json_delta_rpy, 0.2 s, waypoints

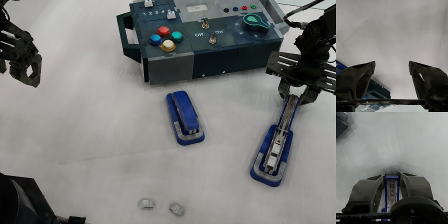R 380 -184 15, 13 -5 -99, -34 -94 0, 23. L 253 338 163, 18 -5 -98, 33 94 2, 68. Camera -104 37 567, 60 7 -80, 11 -99 0

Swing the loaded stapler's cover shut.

{"right": {"position": {"x": 0.5, "y": -0.2, "z": 9.5}, "rotation": {"roll": 0.1, "pitch": 0.2, "yaw": -0.1}, "grip": 0.30}, "left": {"position": {"x": -0.2, "y": -0.1, "z": -0.1}, "rotation": {"roll": 0.0, "pitch": 0.0, "yaw": -0.1}}}
